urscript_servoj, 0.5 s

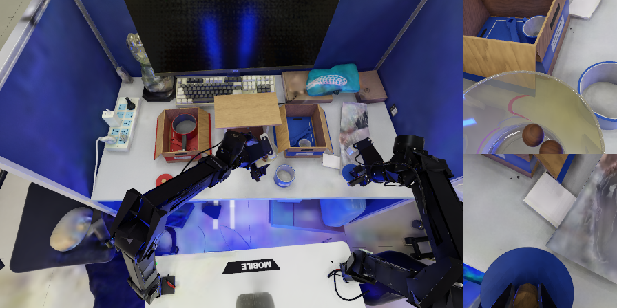R joints -21 75 57 -51 -18 -41, 284 -360 127, 38 16 -91, 38 -92 0, 17. L joints -39 111 74 1 19 34, 380 -74 116, 36 -74 -57, -93 -26 -25, 78. Camera 36 48 833, 44 -2 -90, -7 -100 -2
servoj([-0.3648, 1.3154, 0.9871, -0.8964, -0.3116, -0.7115]) # right
rq_move(206) # right
servoj([-0.6804, 1.9393, 1.2830, 0.0169, 0.3366, 0.5929]) # left
rq_move(33) # left

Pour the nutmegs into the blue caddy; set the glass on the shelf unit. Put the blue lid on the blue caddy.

rq_move(251) # right
servoj([-0.7435, 1.9449, 1.3288, -0.0743, 0.1512, 0.7069]) # left
rq_move(73) # left
